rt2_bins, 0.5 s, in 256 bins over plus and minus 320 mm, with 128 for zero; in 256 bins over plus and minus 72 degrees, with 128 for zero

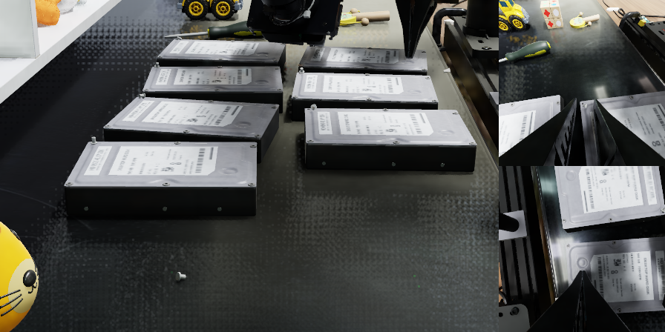R 110 -129 39, 8 41 -91, 98 -19 0, 0. L 225 -179 39, -22 -78 -58, -97 26 1, 23. Camera 209 866 270, 8 -93 -36, -100 -9 0

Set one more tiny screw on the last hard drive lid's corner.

0 130 129 130 130 125 128 255 130 127 138 124 124 129 190
